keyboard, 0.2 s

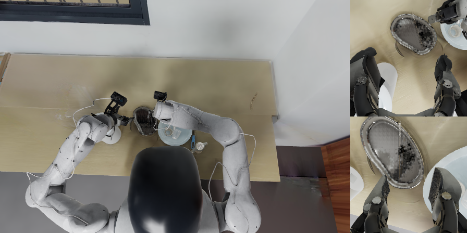R -113 1158 430, -28 92 27, 95 31 -8, 60. L -253 1000 377, 31 79 53, 86 0 -51, 78. Camera 1273, 0 94 34, 100 0 0

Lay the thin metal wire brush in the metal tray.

R> d12 r14 s2 i1 q1 z10
